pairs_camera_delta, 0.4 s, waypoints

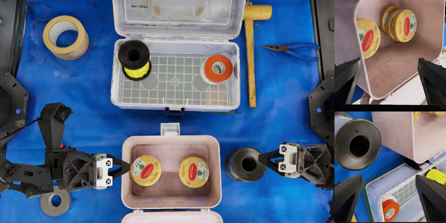R 211 101 606, -63 8 77, -77 -24 -60, 55. L -103 109 604, 71 3 71, 71 -5 -71, 55. Camera 794, 0 -21 -98

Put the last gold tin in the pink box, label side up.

done
